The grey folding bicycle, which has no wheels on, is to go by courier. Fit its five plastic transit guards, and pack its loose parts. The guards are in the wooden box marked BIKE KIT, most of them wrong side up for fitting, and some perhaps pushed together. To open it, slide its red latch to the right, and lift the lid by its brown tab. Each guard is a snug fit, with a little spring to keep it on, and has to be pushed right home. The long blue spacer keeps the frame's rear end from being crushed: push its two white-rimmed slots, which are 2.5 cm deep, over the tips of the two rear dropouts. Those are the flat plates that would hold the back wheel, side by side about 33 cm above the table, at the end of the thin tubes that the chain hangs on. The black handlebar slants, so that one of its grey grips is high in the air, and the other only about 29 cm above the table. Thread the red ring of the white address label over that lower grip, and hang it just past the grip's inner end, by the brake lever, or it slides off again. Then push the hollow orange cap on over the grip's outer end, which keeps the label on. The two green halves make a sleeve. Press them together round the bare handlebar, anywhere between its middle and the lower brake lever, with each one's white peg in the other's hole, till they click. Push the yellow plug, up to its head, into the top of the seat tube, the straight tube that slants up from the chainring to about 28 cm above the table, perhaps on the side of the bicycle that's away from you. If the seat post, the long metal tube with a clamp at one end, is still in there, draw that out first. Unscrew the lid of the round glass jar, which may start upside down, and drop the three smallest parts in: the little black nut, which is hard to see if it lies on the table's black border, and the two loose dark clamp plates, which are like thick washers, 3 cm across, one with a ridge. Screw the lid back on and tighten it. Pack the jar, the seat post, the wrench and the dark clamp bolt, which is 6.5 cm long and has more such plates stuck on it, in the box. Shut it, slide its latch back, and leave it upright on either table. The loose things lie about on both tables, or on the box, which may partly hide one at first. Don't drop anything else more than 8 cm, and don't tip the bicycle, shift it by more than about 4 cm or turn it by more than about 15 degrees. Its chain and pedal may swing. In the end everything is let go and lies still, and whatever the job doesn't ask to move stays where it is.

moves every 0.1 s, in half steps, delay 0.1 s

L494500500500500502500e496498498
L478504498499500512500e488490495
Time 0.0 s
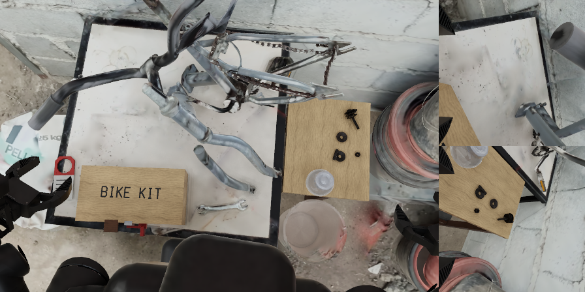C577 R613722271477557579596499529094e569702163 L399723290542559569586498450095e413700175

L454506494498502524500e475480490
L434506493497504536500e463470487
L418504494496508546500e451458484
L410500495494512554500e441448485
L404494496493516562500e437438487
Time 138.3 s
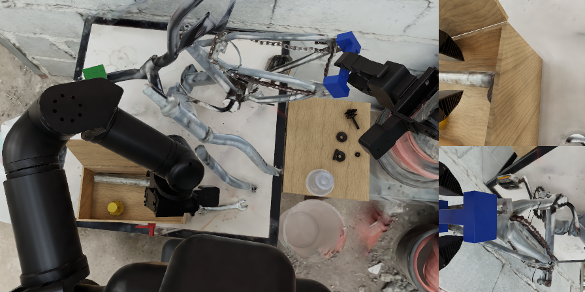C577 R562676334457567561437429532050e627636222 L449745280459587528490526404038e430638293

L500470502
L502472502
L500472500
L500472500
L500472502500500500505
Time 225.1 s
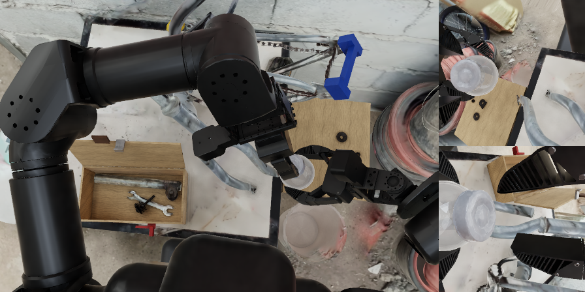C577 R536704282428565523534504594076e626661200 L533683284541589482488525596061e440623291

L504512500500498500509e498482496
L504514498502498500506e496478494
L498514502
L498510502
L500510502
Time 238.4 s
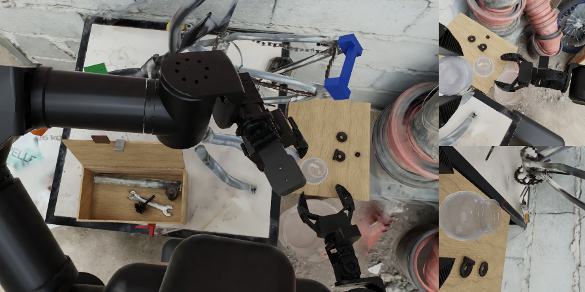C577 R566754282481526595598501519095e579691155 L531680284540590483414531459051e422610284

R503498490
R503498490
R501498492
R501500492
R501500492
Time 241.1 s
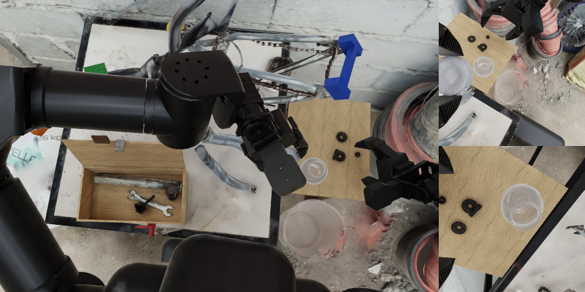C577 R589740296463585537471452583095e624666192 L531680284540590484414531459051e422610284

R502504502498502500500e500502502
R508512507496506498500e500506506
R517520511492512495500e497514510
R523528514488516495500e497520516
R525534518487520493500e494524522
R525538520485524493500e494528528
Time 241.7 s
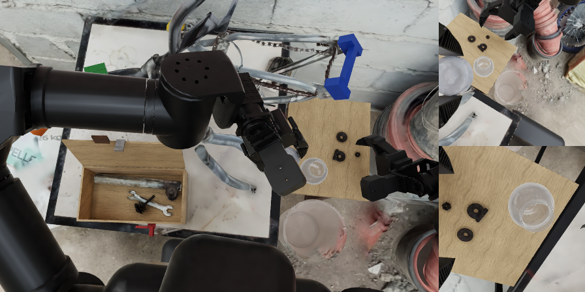C577 R593746298472590533479460589095e623670196 L531680284540590484414531459051e422610284

R521540520483526493500e493528536
R521538520479526490500e493528544
R515532517477524490500e492526550
R511526517479524492500e492520552
R507520515479524490500e492516554
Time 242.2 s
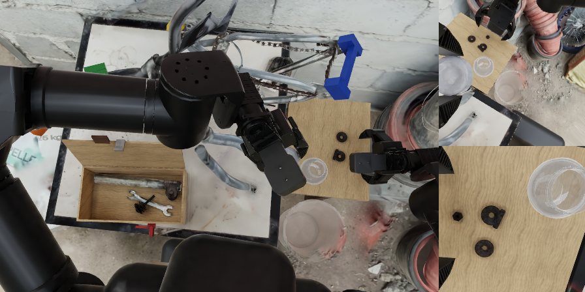C577 R598755302485597519499480598095e621676206 L531680284540590484414531459051e422610284

R505514510479522490500e492512554
R503506510481520490500e494506552
R505500510485520491500e494500550
R503494510487516491500e495498544
R504492506489512493500e495496536
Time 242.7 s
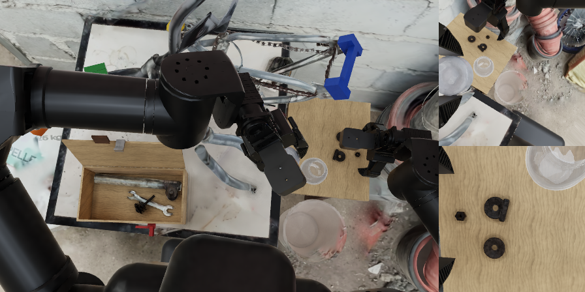C577 R600757303497600504516497599095e620678218 L531680284540590484414531459051e422610284

R504494506492510495500e496496526
R504496502496508496500e499496516
Re500498506
hold
hold
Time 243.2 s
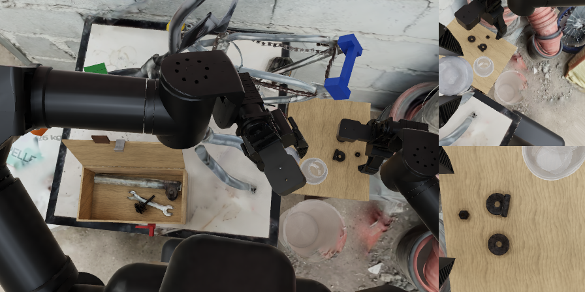C577 R600756303499600500522500598095e619677223 L531680284540590484414531459051e422610284

hold
hold
R502504500500502500484
R502508498500502500484
R500510498500504500473
R502512496500504500480
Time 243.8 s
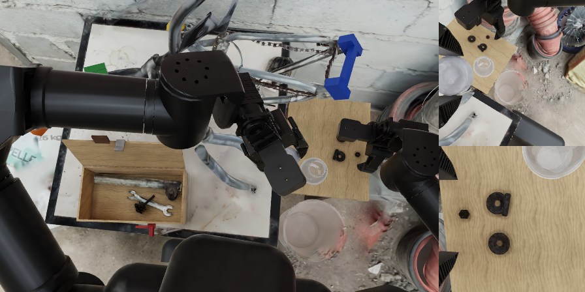C577 R600757303500600501523500597077e619677223 L531680284540590484414531459051e422610284

R502512498500504500477
R502512496498504500485
R502514498500504500481
R502518498500504500487
R502524498500502500491
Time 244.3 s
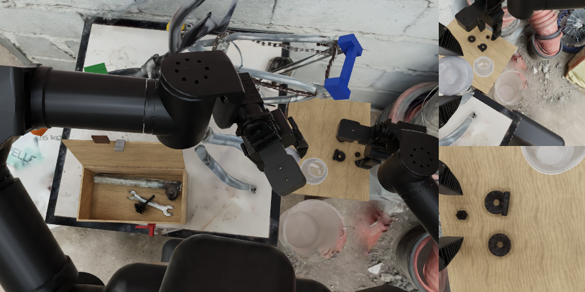C577 R601760303500600501526500597047e618679223 L531680284540590484414531459051e422610284

R502526498
R500518496
R500508498498500502460
R500504500500500500460
R500502500500500500467
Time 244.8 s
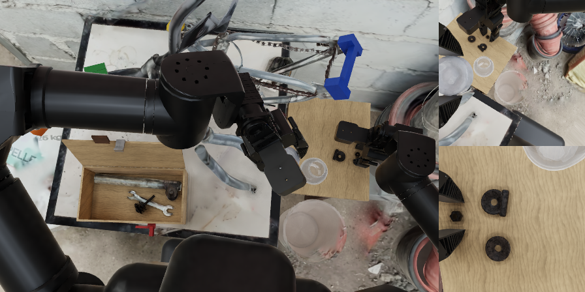C577 R601763303500600501526500596015e618680223 L531680284540590484414531459051e422610284

R500504498500500500485
R500504498500500500489
R500504498500500500488
R500502498500500500488
R500492498
R500484498
R500476500
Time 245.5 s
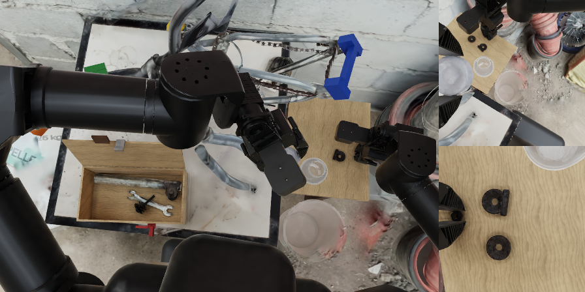C577 R601762302500600500526500597013e618679222 L531680284540590484414531459051e422610284

R500472502
R500470504
R502472504
R502472504
R502472504
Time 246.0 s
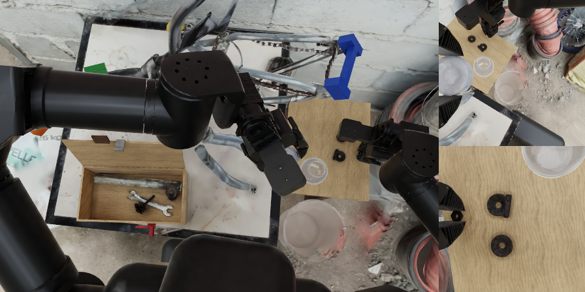C577 R601756302500600500526500597013e619677222 L531680284540590484414531459051e422610284

R500482504
R500492502
R500496502
R502496502
R502496502
R502496502
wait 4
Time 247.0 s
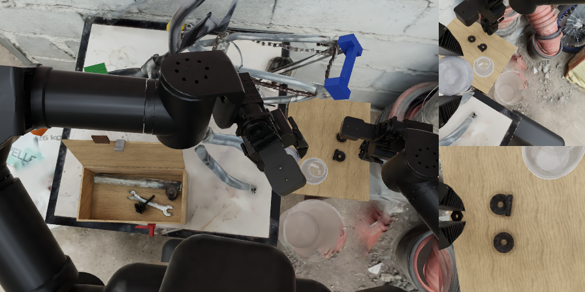C577 R601753303500600500526500596013e620676221 L531680284540590484414531459051e422610284

R488498497500500504490e500500496
R461490491503498514490e503500486
R427480480506494527490e506500470
R402466470507492535490e507498460
R390452465509490537490e507496456
R393442461509490535490e507492456
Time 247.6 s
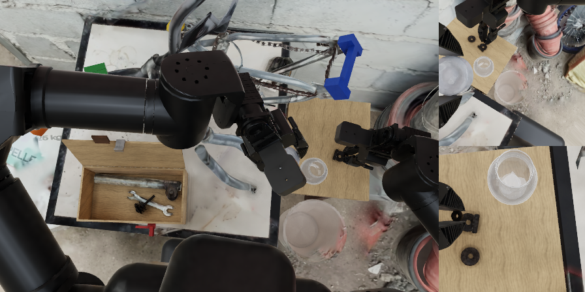C577 R581746297474597505522501598013e621675215 L531680284540590484414531459051e422610284

R405442458508490529490e507490462
R425452462506490523490e506490470
R454470474503494514490e504494480
R483490491e501498492
hold
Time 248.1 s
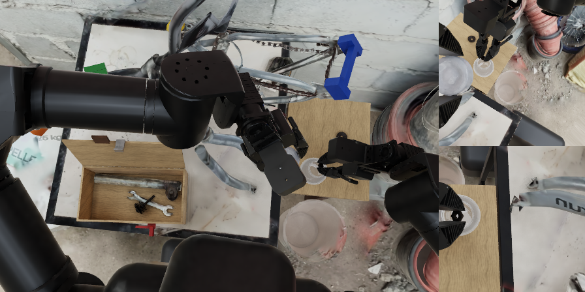C577 R564736290458590506516500599013e623674209 L531680284540590484414531459051e422610284

hold
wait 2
R500508500
R500516500
R500522498
R498522498
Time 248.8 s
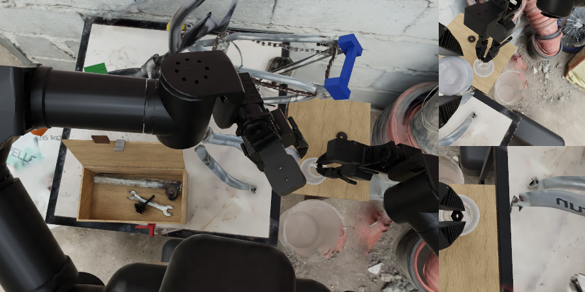C577 R564738290458590507516500599013e622674208 L531680284540590484414531459051e422610284

R498522498
R500520498
R500514500
R500508500500500500514
R500502500500500500512
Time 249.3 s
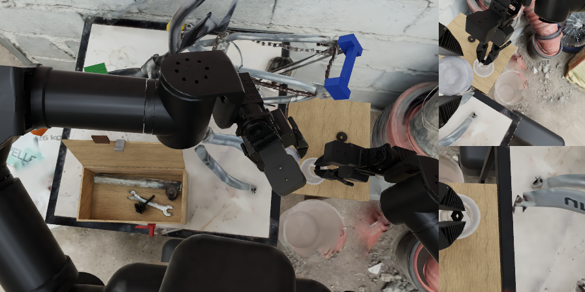C577 R564742290458590506516500599014e622676208 L531680284541590484414531459051e422610284

R500500500500500500509
hold
hold
hold
R500490500500500500511
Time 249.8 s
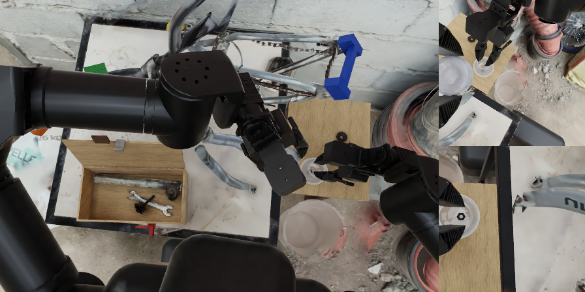C577 R564742290458590506516500599023e622675208 L531680284541590484414531459051e422610284

R500480500500500500511
R500476500500500500519
R500474500500500500514
R500474502500500500519
R500474502502500500514
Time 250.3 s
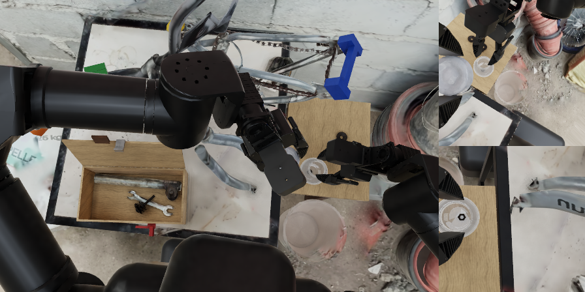C577 R564737290458590506516501599046e622674208 L531680284541590484414531459051e422610284

R500484500502498500509
R500494500
hold
hold
hold
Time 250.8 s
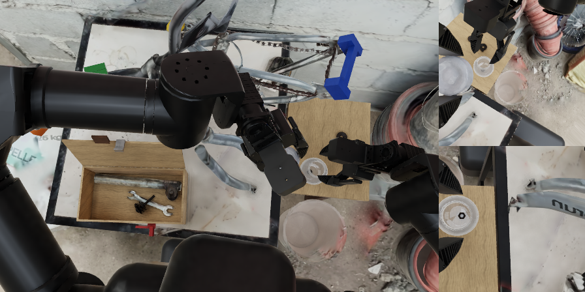C577 R564735290457590507515500599055e623673209 L531680284541590484414531459051e422610284

R519512512496506498500e499500508
R565536539493520491500e500496524
R604552558489530487500e501492536
R595542546491524487500e502492530
R546518522496512494500e501496514
R510504505
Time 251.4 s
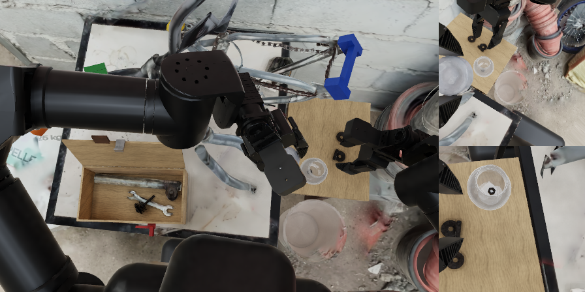C577 R581743299466594507531504595055e623672214 L531680284541590484414531459051e422610284

hold
hold
hold
R513528507500504494500e494512504
R537578519501512484500e483536511
R535590515499514482500e479542512
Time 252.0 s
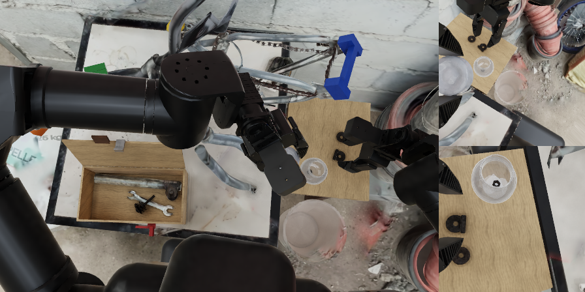C577 R585750302472595510536501593055e622674215 L531680284541590484414531459051e422610284

R514550503499506492500e487522507
R502510502
hold
hold
hold
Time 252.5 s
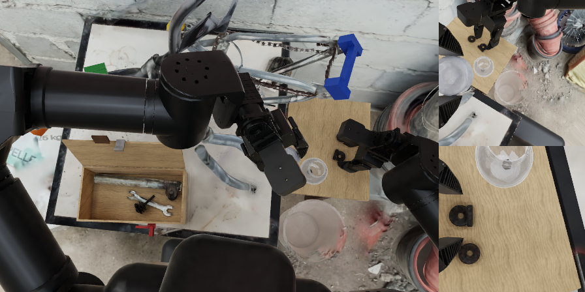C577 R587756302475596510538500592055e620678216 L531680284541590484414531459051e422610284

hold
R498508500500500500506
R498518500500502500506
R496524498500502500507
R494526498
R492526499
R492524499
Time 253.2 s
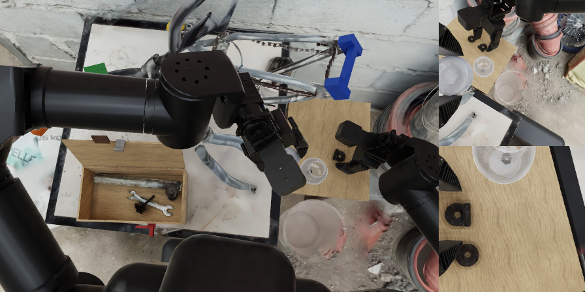C577 R586762302476596510539500592063e619680216 L531680284541590484414531459051e422610284

R496514500
R498504500500500500460
R498500502500500500460
R498500502500500500460
R500498500500500500464
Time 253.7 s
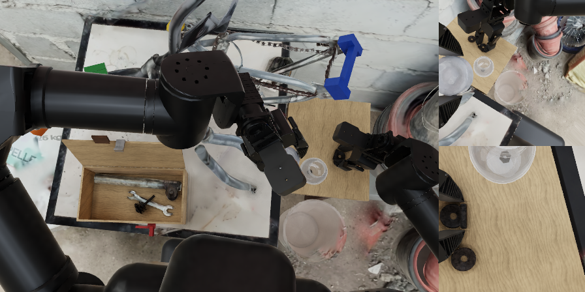C577 R586763302476596511539500592032e618681216 L531680284541590484414531459051e422610284

R498500498500500500469
R498500496500500500468
R498500498500500500469
R498490498
R498480500
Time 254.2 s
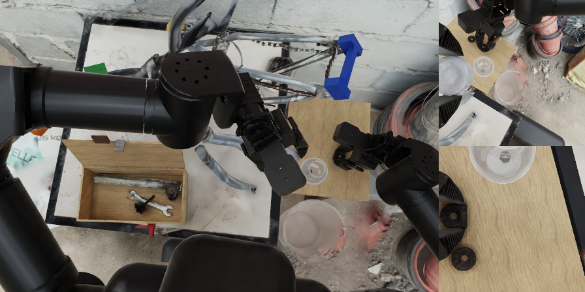C577 R586762302476596511539500592032e619680216 L531680284541590484414531459051e422610284

R498474500
R498474500
R498474502
R498474502
R498472502
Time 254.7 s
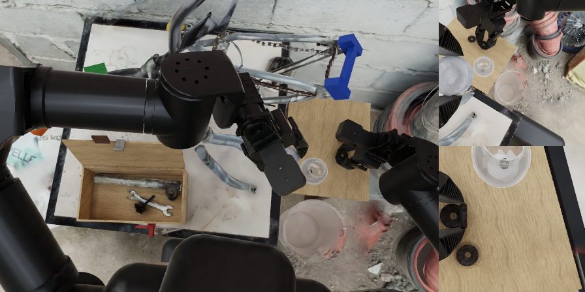C577 R586756302476596510539500592032e620678216 L531680284541590484414531459051e422610284

R498472500
R498484500
R498494502
R498498500
hold
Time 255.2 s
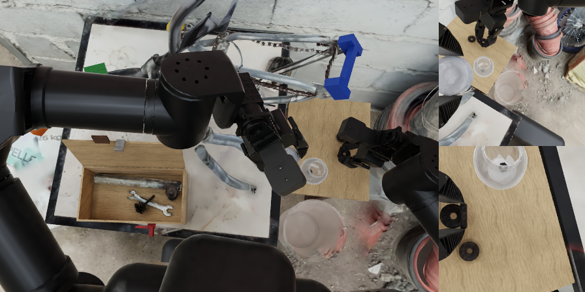C577 R586753302476596511539500592032e620678216 L531680284541590484414531459051e422610284

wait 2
R471496506501498512490e494512502
R412478525505492539490e478542500
R364450543515490567490e458572495
R364418549522496580490e447582484
R408410543524502572490e446572478
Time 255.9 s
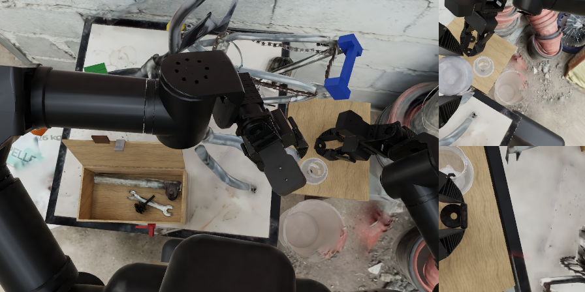C577 R561742309437576516531506595032e614687215 L531680284541590484414531459051e422610284

R458434529518504548490e461548481
R493476511507504519490e485518491
R502496504
hold
hold
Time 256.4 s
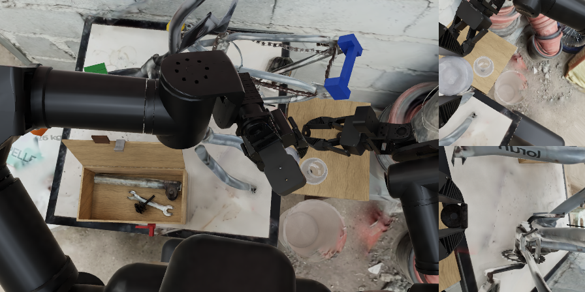C577 R555734313423560523532505595032e607696211 L531680284541590484414531459051e422610284

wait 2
R496502498502500502490e498504494
R483506491505502510490e488514479
R467510481510506521490e473528456
R462512471516512529490e459536433
R471510462517520535490e451536412
R491506455517528535490e442530397
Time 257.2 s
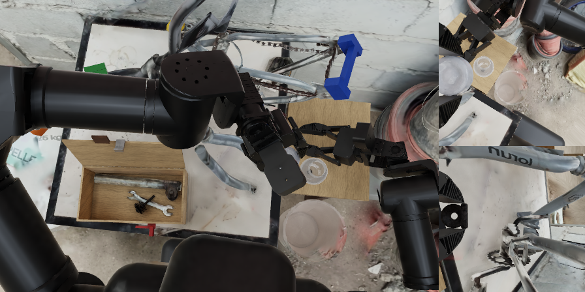C577 R548735308415539536540501592032e600701199 L531680284541590484414531459051e422610284

R516502449517536533490e437518389
R538498445518540529490e437504387
R557498440514542523490e440490393
R565500443511540517490e447482408
R558502448507532509490e459480429
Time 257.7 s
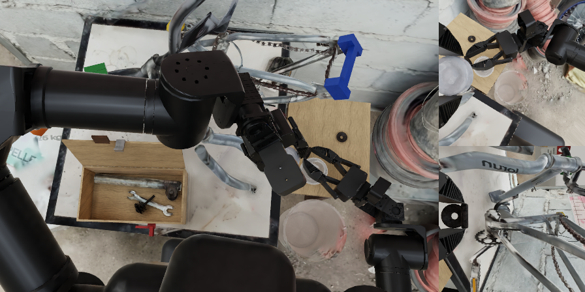C577 R558733295428510569569500572032e586703175 L531680284541590484414531459051e422610284

R539502467504520504490e475486456
R515500485500508502490e489494483
hold
hold
hold
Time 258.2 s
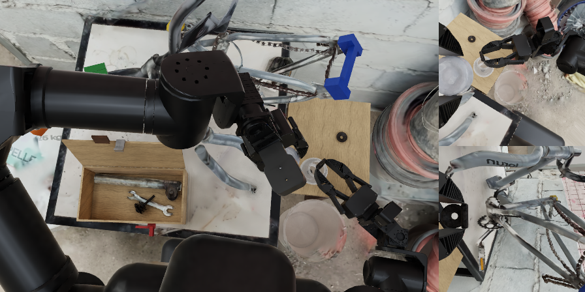C577 R563733291434508575575501566032e582701167 L531680284541590484414531459051e422610284

hold
R500508500
R502516500
R502522500
R502522500
R502520498
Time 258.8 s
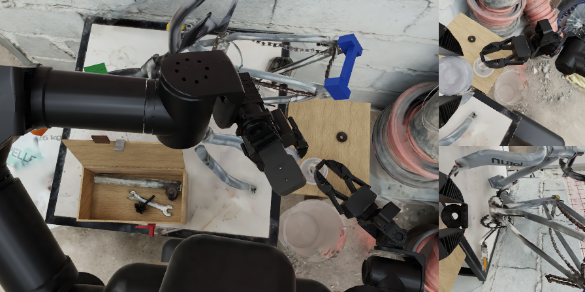C577 R564737291434508575575501566032e581702168 L531680284541590484414531459051e422610284

R502518498
R500514500
R500506500500500500514
R498500500502500500512
R498500500502500500510
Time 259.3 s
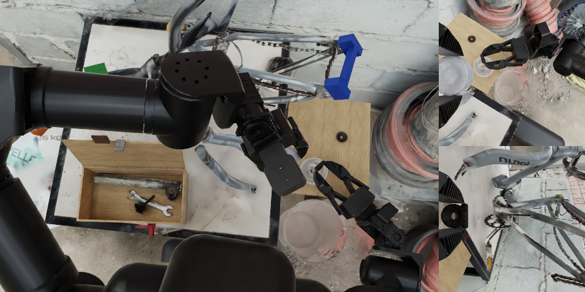C577 R564739290435508575576500566039e581703170 L531680284541590484414531459051e422610284

Re512496501
Re514494501
hold
R500492498
R500480500
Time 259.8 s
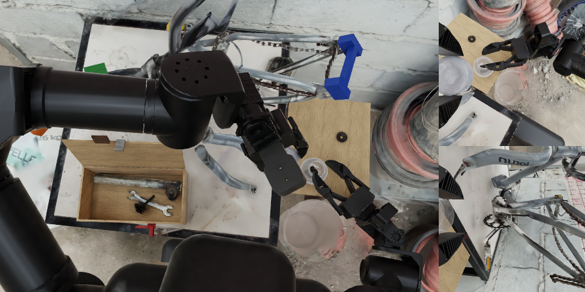C577 R564739290434508575575501566043e582702169 L531680284541590484414531459051e422610284

R500474502500500500508
R502472502500500500508
R502474500500500500510
R500474500500500498507
R500484500
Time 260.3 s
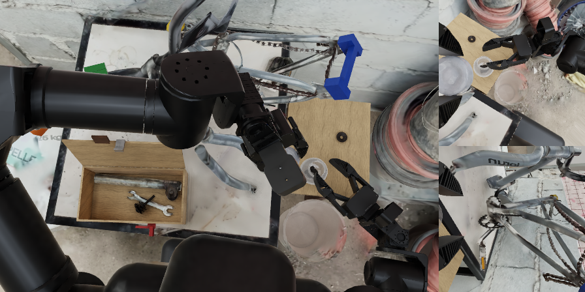C577 R564733290435509575575501566053e583700167 L531680284541590484414531459051e422610284

R500492502
hold
hold
hold
hold
hold
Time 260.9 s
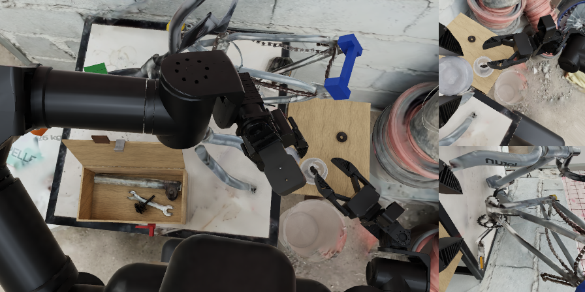C577 R564732291435509575575500566055e584699167 L531680284541590484414531459051e422610284

hold
hold
R490498505502492496500e507504511
R464494519505472482500e529510540
R445492534509450461500e556514577
R450496544513438441500e574508608
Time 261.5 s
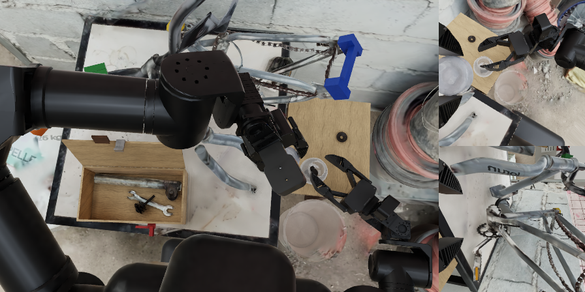C577 R557732293422518561559488580055e591699176 L531680284541590484414531459051e422610284

R482500549512436427500e584492625
R530502555507442416500e586472631
R576492560505456414500e579454621
R604478560504470420500e564444599
R604470550503484436500e548448572
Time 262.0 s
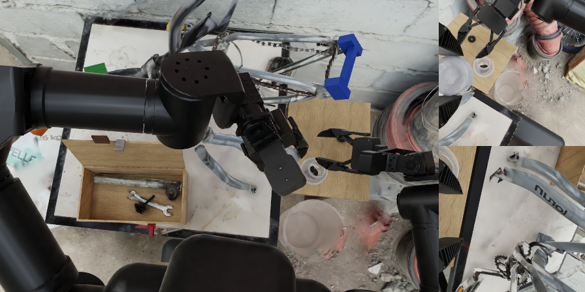C577 R567732306436573525496464593055e609694202 L531680284541590484414531459051e422610284

R572474532501494460500e529464542
R529488512499498486500e511486517
R504498502
hold
hold
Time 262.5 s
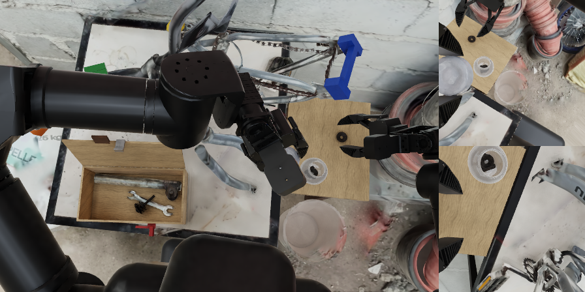C577 R576729310449582524487465593055e614688211 L531680284541590484414531459051e422610284

hold
R504510504500498496500e497502508
R507534513499490486500e492508525
R510564521498478474500e486512551
R514584527495468463500e480512571
R524592526491462455500e475506584
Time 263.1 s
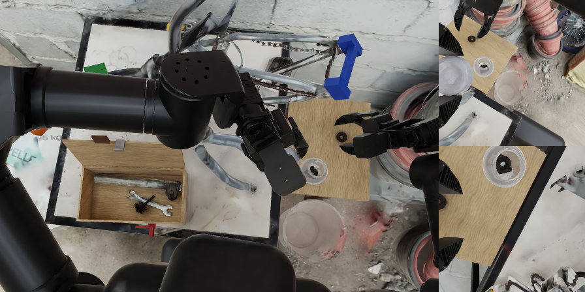C577 R579741313462591515467471590055e611689219 L531680284541590484414531459051e422610284

R532584525490460449500e475498588
R542566521488462451500e477490582
R543542517487468459500e481486569
R533522513492480471500e487488543
R511506507497492490500e495494516
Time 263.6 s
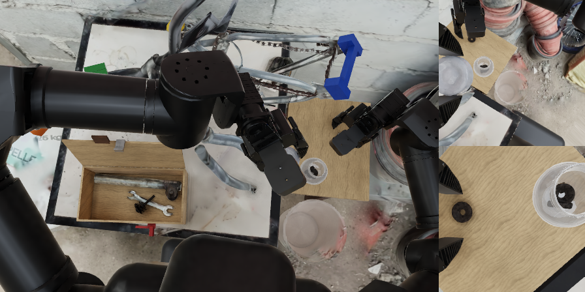C577 R589756318499600500435499576055e607689236 L531680284541590484414531459051e422610284

hold
hold
hold
hold
R500510496500500500505
R502520494500500500505
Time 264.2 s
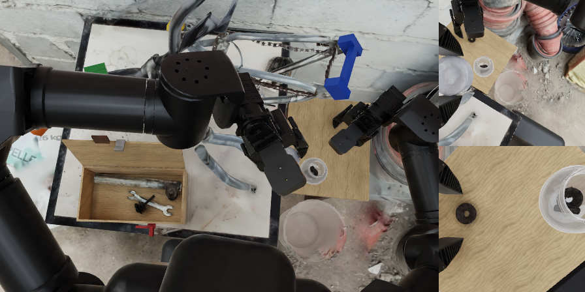C577 R589757318499600500434499575056e606688238 L531680284541590484414531459051e422610284

R502524494500500500506
R502524494
R500526496
R500526498e504494502
R498516498e506490502
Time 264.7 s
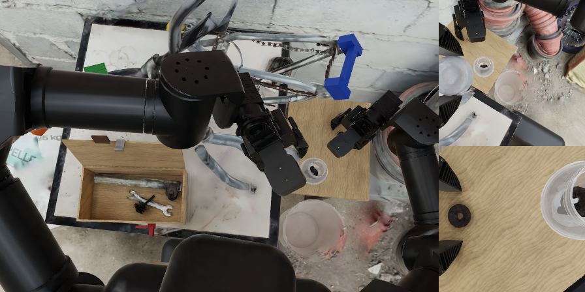C577 R589763317499600500434499575062e606689238 L531680284541590484414531459051e422610284

R504502500500502498460
R502498502500502500460
R500500500500500500460
R500502498500500500465
R500502498500500500470
